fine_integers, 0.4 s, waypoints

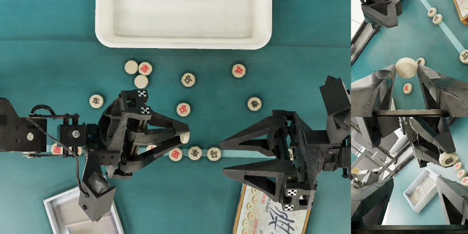R -26 -73 165, -2 100 -3, 71 0 -71, 45. L 2 3 132, 2 -95 -31, -61 24 -75, 22. Camera -10 2 863, 5 1 -100, 2 -100 -1
-2634,-7345,16459,-14984,-6383,-5886,4479,182,295,13177,7518,-21580,15703,2178

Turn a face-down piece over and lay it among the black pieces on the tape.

-2870,-3876,14160,-14924,-6235,-6169,4478,-3027,651,14183,7096,-17584,17742,1100
